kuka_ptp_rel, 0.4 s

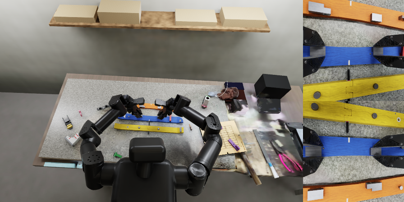R joints 106 -147 -93 -79 -27 34 53, 523 -68 35, 1 43 -90, 100 -3 -1, 20. L joints -54 29 -56 -79 -8 34 -74, 527 84 38, -1 -42 -91, -100 3 0, 20. Camera -151 -37 1344, 53 2 -85, 5 -100 0

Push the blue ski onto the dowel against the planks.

R: PTP_REL {A1 0.25, A2 0.45, A3 0.00, A4 -0.95, A5 -0.12, A6 0.37, A7 -0.44}
R: GRIP(0.0)
L: PTP_REL {A1 0.55, A2 0.44, A3 0.05, A4 -1.20, A5 0.00, A6 0.60, A7 0.19}
L: GRIP(0.0)
